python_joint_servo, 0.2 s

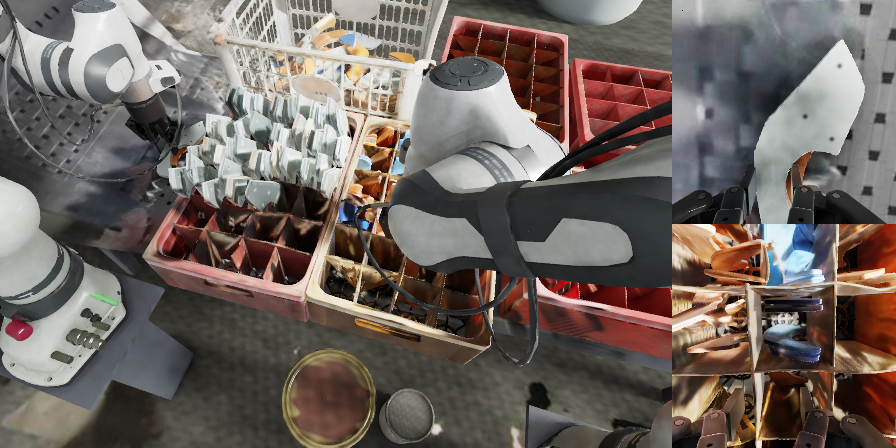R joints 1 -12 57 -147 13 137 46, 236 -122 143, 0 -7 -100, 0 -100 7, 50. L joints 6 10 1 -154 2 163 -5, 404 523 21, 0 0 -100, 15 -99 0, 31. Camera -98 -78 718, 51 16 -85, 30 -95 0
right.servo_j([0.014, -0.203, 0.993, -2.571, 0.219, 2.397, 0.810])
right.gripper.move(0.050)
left.servo_j([0.106, 0.171, 0.013, -2.685, 0.032, 2.844, -0.084])
left.gripper.move(0.031)

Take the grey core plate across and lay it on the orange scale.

left.servo_j([0.106, 0.171, 0.013, -2.685, 0.032, 2.845, -0.082])
left.gripper.move(0.044)
